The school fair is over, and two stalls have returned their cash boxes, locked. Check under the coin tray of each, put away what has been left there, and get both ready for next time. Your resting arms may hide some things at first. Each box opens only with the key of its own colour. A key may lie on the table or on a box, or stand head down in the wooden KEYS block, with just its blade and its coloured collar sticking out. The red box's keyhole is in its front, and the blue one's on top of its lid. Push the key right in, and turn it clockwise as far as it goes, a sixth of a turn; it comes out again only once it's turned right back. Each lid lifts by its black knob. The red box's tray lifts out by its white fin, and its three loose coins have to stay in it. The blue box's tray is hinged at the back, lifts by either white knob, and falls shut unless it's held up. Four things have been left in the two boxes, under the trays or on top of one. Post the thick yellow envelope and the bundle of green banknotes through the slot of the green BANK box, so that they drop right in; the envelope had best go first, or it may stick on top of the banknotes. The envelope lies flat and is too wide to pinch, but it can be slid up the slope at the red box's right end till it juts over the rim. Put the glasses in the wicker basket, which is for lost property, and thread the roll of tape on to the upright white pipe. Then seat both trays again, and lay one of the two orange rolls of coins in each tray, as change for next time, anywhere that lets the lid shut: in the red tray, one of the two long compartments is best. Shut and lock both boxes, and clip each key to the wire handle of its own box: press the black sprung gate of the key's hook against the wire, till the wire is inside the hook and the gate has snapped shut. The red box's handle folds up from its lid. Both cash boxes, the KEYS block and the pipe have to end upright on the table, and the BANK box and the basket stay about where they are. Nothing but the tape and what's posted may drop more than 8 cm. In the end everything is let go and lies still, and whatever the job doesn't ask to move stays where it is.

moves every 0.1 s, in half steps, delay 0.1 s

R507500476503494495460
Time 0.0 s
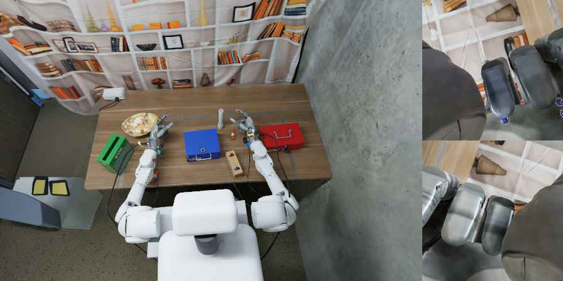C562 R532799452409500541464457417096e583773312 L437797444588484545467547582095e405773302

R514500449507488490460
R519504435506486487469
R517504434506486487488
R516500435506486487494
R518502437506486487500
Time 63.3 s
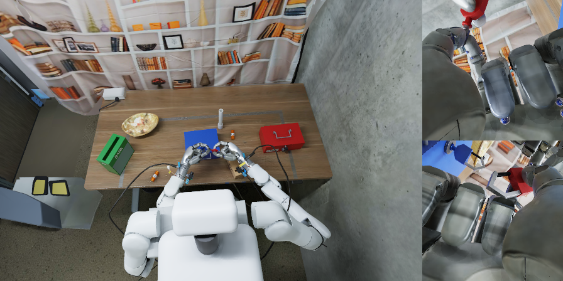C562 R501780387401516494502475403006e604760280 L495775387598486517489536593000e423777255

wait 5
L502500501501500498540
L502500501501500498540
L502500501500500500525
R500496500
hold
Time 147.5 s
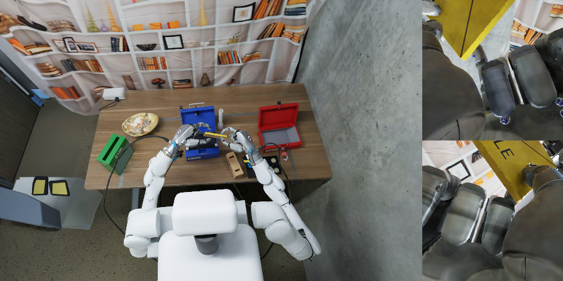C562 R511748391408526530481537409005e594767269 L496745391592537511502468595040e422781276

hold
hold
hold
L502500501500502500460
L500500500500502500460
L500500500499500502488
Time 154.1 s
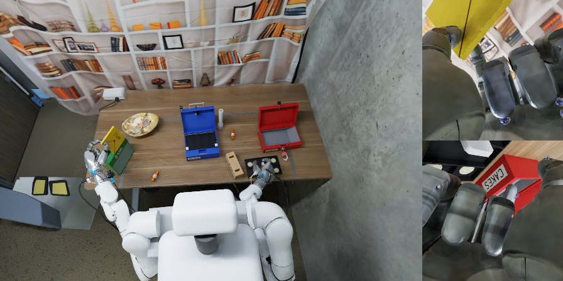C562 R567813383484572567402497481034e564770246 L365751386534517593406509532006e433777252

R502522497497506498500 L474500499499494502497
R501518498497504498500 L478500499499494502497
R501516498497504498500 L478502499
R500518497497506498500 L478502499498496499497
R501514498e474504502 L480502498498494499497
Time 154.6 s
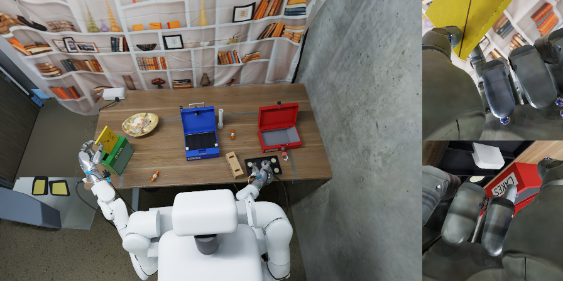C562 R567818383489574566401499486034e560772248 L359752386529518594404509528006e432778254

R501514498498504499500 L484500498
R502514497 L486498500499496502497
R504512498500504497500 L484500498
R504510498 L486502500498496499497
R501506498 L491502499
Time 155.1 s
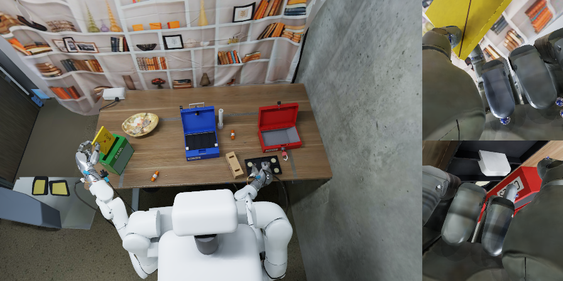C562 R568821382492575566401500488034e557772249 L356752386526519595403509524006e431779255

hold
hold
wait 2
L500506500
L500512503
L499514502
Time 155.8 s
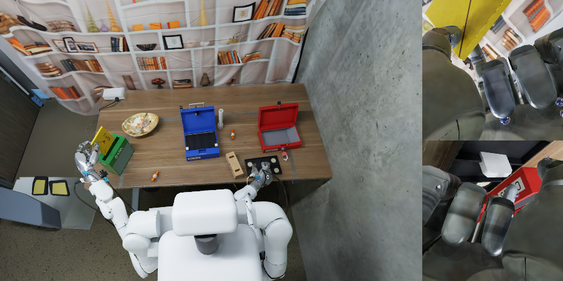C562 R568821382492575566401500488034e556772249 L355752386525519595403509524006e431779256

L500516503500498500497
L502516501
L503516502
L502518501
L500518500
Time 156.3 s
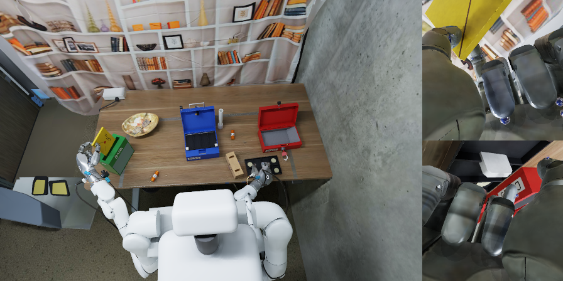C562 R568821382492575566401500488034e556772249 L355755386524519595403509523006e432779256

L502518501
L502518501
L502518501
L500518500
L500518500
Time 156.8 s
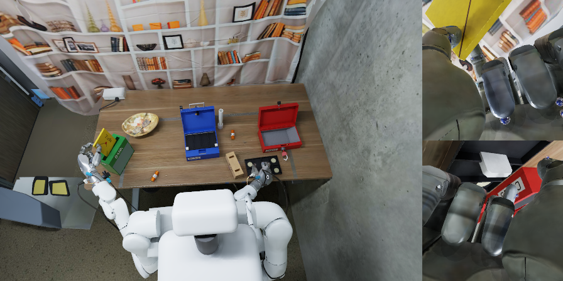C562 R568821382492575566401500488034e556772249 L355758386524519595403509523006e433779256

L502518501
L502516501
L502516501
L502518501
L502518501
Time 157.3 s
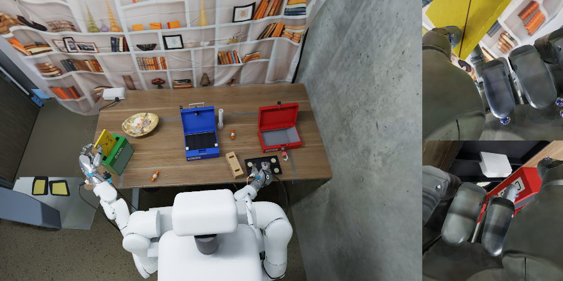C562 R568821382492575566401500488034e556772249 L355761386524519595403509523006e433779256

L500518500
L500518500
L500518500
L503518500
L503518500
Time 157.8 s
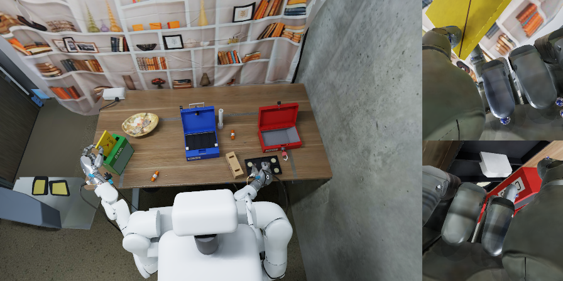C562 R568821382492575566401500488034e556772249 L355764387524519595403509523006e434779256

L502516501
L502518501
L502518501
L502516501
L502516501
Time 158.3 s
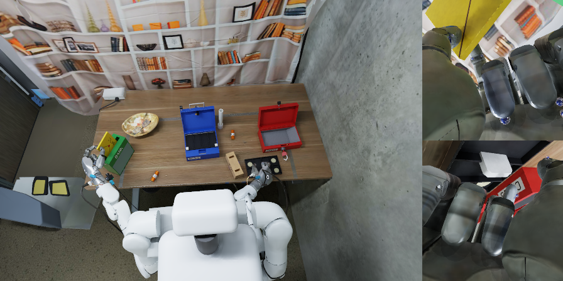C562 R568821382492575566401500488034e556772249 L355768387524519595403509523006e434779255

L502516501
L502516501
L500516500
L502516501
L502516501
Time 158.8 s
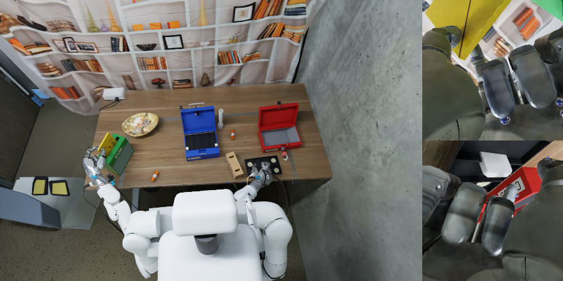C562 R568821382492575566401500488034e556772249 L355771387524519595403509523006e435779256

L502516501
L502516501
L502514501
L502508501
hold
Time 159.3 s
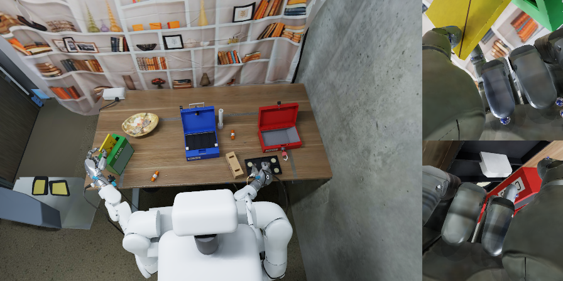C562 R568821382492575566401500488034e557772249 L356773387524519595403509523006e435779256

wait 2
R521506505
R539510508
R541508507
R529514508
R519520508
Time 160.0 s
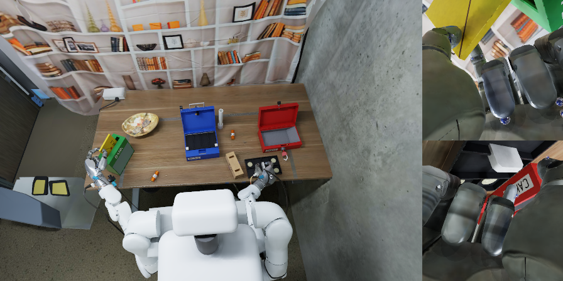C562 R573823383492575566401500489034e558772249 L356774387524519595403509523006e435779256

R516520509
R509516509
R504514508
R503514507
R503514507
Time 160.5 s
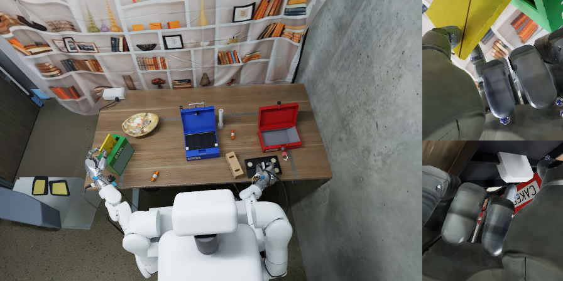C562 R575827385492575566401500488034e559773251 L356774387524519595403509523006e435779256

R503514507
R501508506
R502502504
R502500504
hold
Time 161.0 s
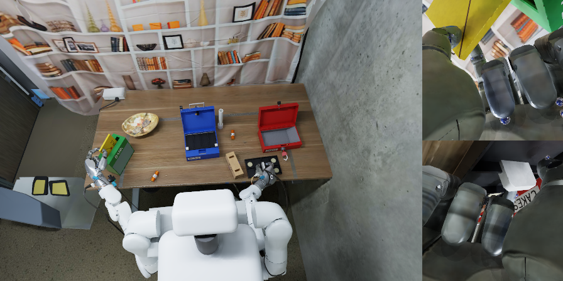C562 R575829385492575566401500488034e559774252 L356774387524519595403509523006e435779256

hold
hold
R502500501498498499465
R500500500498498499465
R500498500500500500491
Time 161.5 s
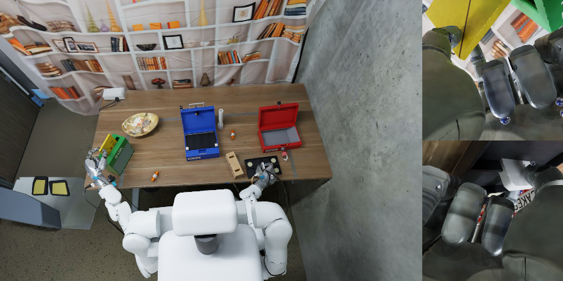C562 R575829386492575565401500488008e559774252 L356774387524519595403509523006e435779256

R500498500500500500494
R500498500500500500494
R500498500500500500494
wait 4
R500488500 L500500500500500500540
R500478500 L500500500500500500540
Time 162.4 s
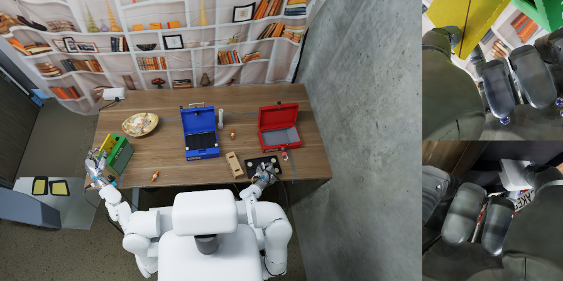C562 R575829385492575565401500488008e559774252 L356773387524519595403509523015e435779256

R500462503 L500500500500500500528
R501456506 L500502500500500500506
R506450512 L502472494
R508452516 L502442487497500500500
R516456523503498500494 L520454492491500506500
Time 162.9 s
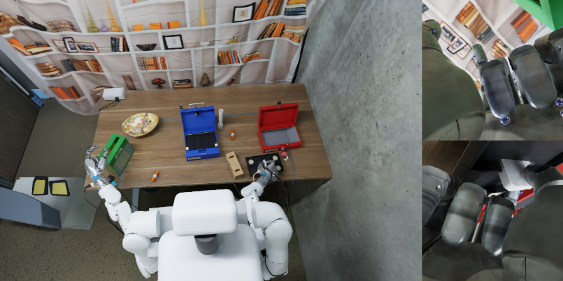C562 R576819387492576565401500488008e561774253 L356769386524520595403510523042e435779255

R523458531 L537486499486498510500
R529468535504500501494 L555514512483500507500
R528472540 L563520518483502507500
R527480541506500499494 L568518518481504506500e498492482
R528484544 L568516518481504506500e493494485
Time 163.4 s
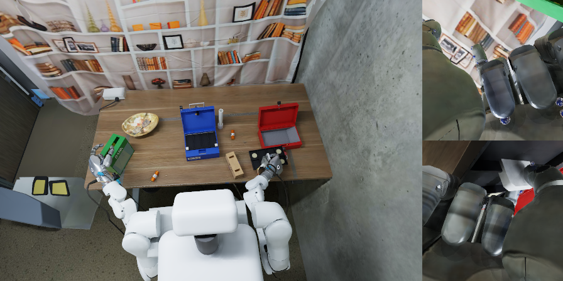C562 R582812395491574567401500487008e565776258 L367770388521536591402505520042e436777252

R524492546 L569514517480504508500
R525492547504500501494 L571516518481506506500
R523496548 L574516520482508505500
R524498546506500499494 L572516519482508505500
R522498549 L572518519480510503500
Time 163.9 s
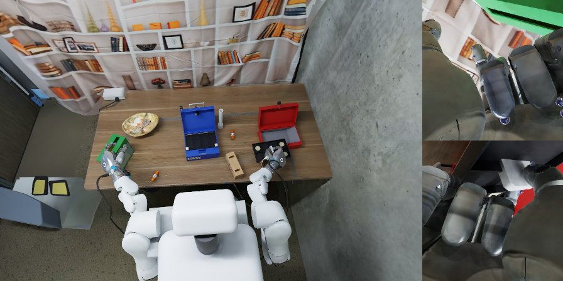C562 R587811406490572569401500486008e567779267 L382774392520553583403502523042e433777251

R522498549 L571518521483510503500
R524496549504502501494 L569518519484512501500
R525494547 L571522518484512501500
R527494546 L566522514487514501500
R525490547503500500494 L567526516488516499500
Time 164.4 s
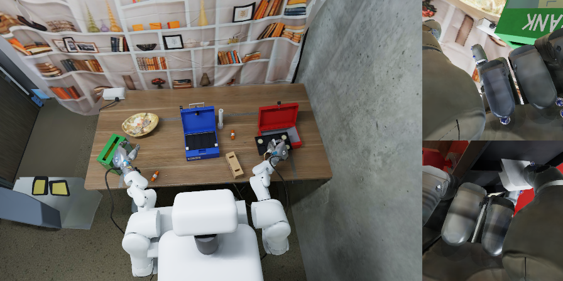C562 R592810417491570571401500487008e568781277 L397780396526564572405503531042e428778254

R527490546 L562530512488516499500
R528492544503500500494 L562530512488516499500
R529492545 L559534510490518498500
R531494543503502500494 L557534509492518497500
R527498538 L554538506494520498500e500498493
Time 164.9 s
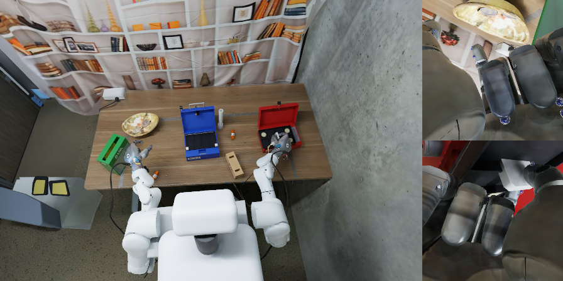C562 R599809428491569572401501487008e571781286 L411787399536569563410507543042e424778256

R523504533 L555540505495522497500
R517510524 L553544501496524495500
R511514515503500500494 L546544501499524494500
R507518507 L543544498501524496500
R506522502 L540546499502524497500
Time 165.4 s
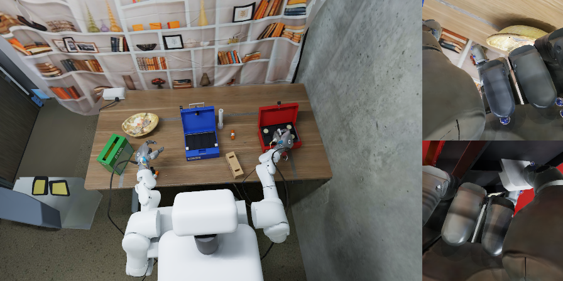C562 R602812433491568573401501487008e571781291 L426795400552567553422511562042e422776253

R504520501 L541546497505528496500
R502516501 L541548497506530495500
R502508501 L537550496508530496500
L536548498510532497500
R498500499 L534544500514532498500
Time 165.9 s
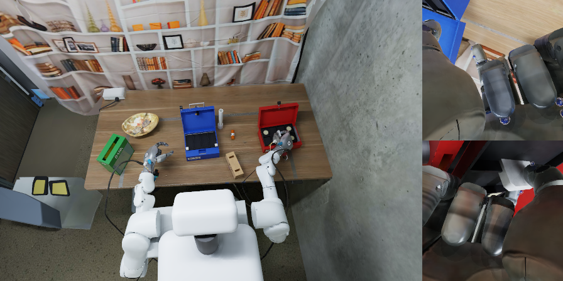C562 R602815433491568573401501487008e571781291 L438804400567561542441510580042e417775253

R496500495497500500494 L532540500514532498500
R496502492 L532538500514532498500
R496504495496500499494 L529530504516530499500
R496504495 L517522504510518500500
R496506499494500501494 L515514503510518500500
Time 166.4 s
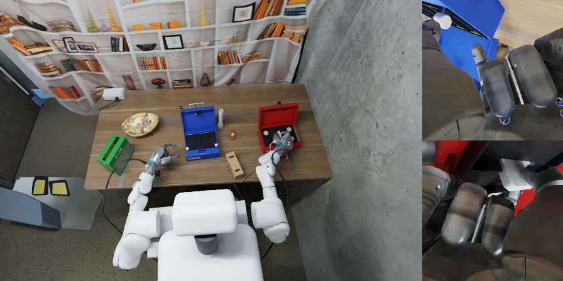C562 R602815431492570571401502488008e571781291 L447811400578554530465498594042e409775264

R496508499492498501494 L520506502514522498500
R494508501493498500494 L518508505513520499500
R494506501494500501494 L513506506510514500500
R494508501 L511500505507512500500
R494508501494498501494 L511496505507512500500
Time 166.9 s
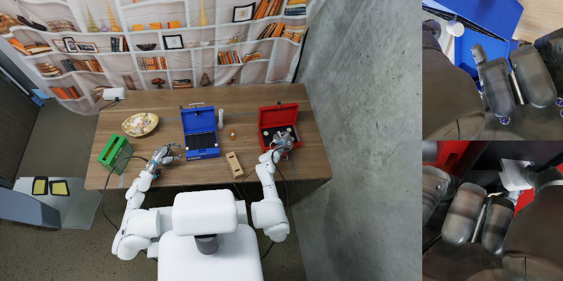C562 R602816432492573568401501488008e572781293 L452812401583551523480488597042e406775274

R496508502494498501494 L511494505510514500500
R496508502494500501494 L512494504510512500500
R494506501 L505500503504506501500
R494504501
R494502501
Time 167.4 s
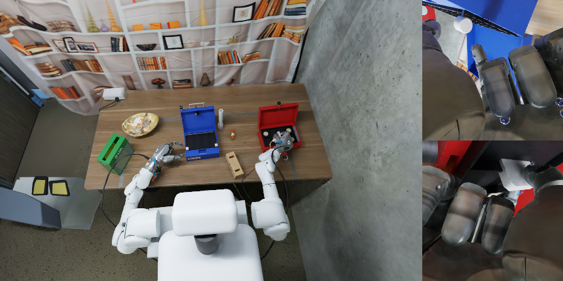C562 R602817432492575566401500488008e572781294 L454810401585549520487483598042e405775280

R494502501
R494502501
R496502502
R497502500
R497502500
R496502499
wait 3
R497500500500498500533 L512500514500502500496
R497500500500498500533 L525502527
R500500500500500500522 L520498524
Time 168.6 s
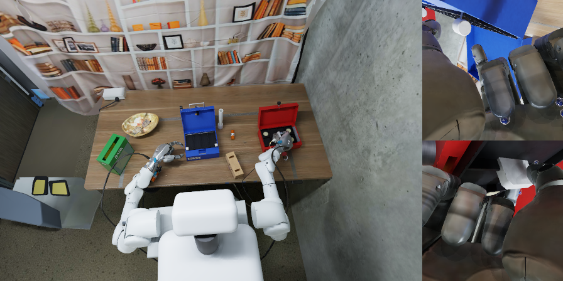C562 R601817432491575566401500487024e572781294 L455811403585550519488483598042e405775282

R510488492 L518502515
R510476492 L518508510
R507470493 L519508508
R508482496 L511504505
R506486495 L507502505
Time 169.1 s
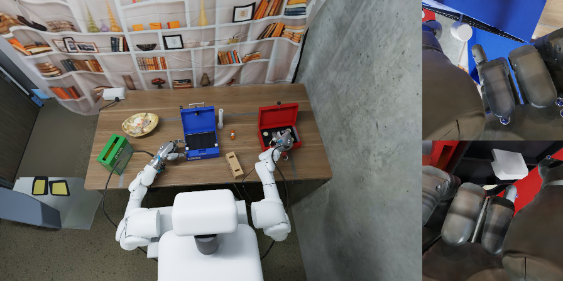C562 R601813431491575566401500487035e573780293 L459812406585550519489483598041e407776285

R506486495 L507504505
R508482496 L509504504
R508484496 L509504504
R508484496 L511504505
R506486495 L509504504
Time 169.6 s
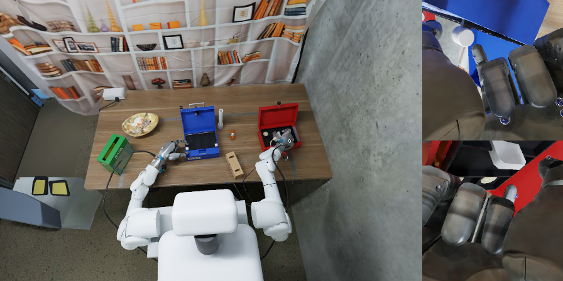C562 R601810431491575566401500487035e574780293 L461813406585550519488483598041e408777286

R507490497 L505502503
R507496497
R507498497
R506498499
R506500499
R506500499
R506500499
R504500501
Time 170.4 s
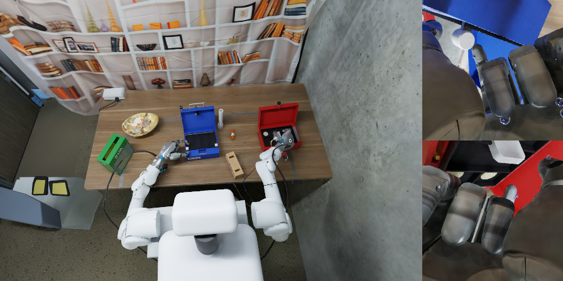C562 R602808430491575566401500487035e574780293 L462814407585550519488483598041e409777286

hold
hold
L500500500500500500460
L500500500500500500460
L500500500500500500487
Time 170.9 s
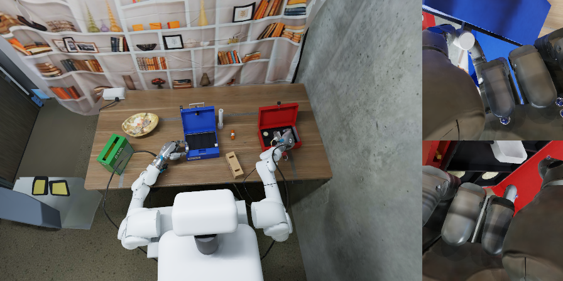C562 R602809430491575566401500487035e575780293 L462814407585550519488483598015e409777286

L501500498500500500487
L501500498500500500487
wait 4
L500486503485500497490
L500472507469500495490
L499462512466502496490
L498456513468502497490
L498458516468500497490
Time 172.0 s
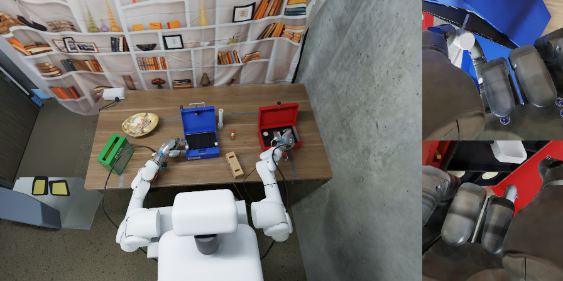C562 R602809430492575566401500487035e575780293 L462809408587550506488508599016e407777284

L497458518468500497490
L498460520466500496490
L497456525466500496490
L496458529468500497490
L495460531469500495490
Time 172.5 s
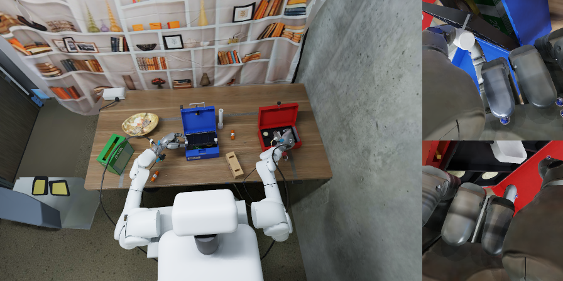C562 R602809430492575566401500487035e575780293 L462802412588546491489540591016e405775290

L494464533467500494490
L494468533466500496490
L495470535466500496490
L494474537465500497490
L492476539465500497490
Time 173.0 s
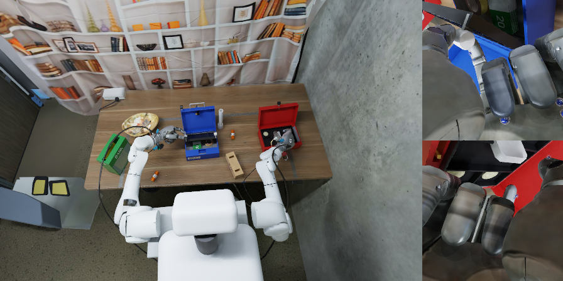C562 R602809430492575566401500487035e575780293 L461796419590537477492566574016e404770307

L494478540466500496490
L494484537468500497490
L494488533472498498490
L493492527477498498490
L496496517487500498490
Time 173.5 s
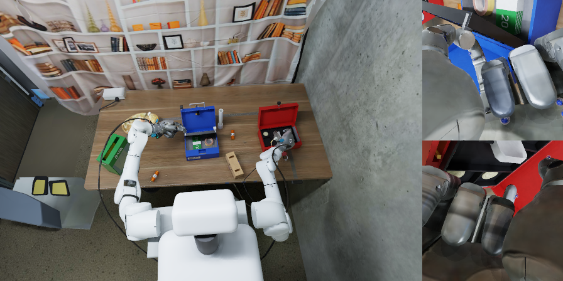C562 R602809430492575566401500487035e575780293 L460793426591527469494584555016e404761324

L495498514488500499490
L495498514487500498490e491466533
L495498518484498498490e492460539
L496498517483500500490
L497498515486500500490
